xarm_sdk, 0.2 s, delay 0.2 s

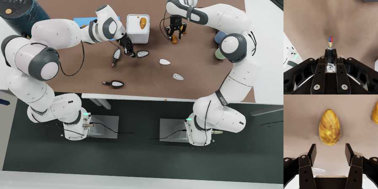R 540 -234 34, -46 -14 -87, 30 -95 0, 57. L 386 42 74, -33 -46 -83, 93 -2 -36, 15. Camera -142 -28 1145, 24 1 -97, 4 -100 0
right.set_servo_cartesian([539.8, -234.0, 34.0, -179.9, 29.0, 17.6])
right.set_gripper_position(551)
left.set_servo_cartesian([386.3, 42.0, 74.1, -156.5, 25.9, 99.3])
left.set_gripper_position(146)

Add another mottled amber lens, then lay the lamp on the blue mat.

right.set_servo_cartesian([541.8, -231.4, 18.9, -180.1, 28.0, 17.6])
right.set_gripper_position(555)
left.set_servo_cartesian([386.1, 41.9, 74.2, -156.5, 25.9, 99.3])
left.set_gripper_position(1)
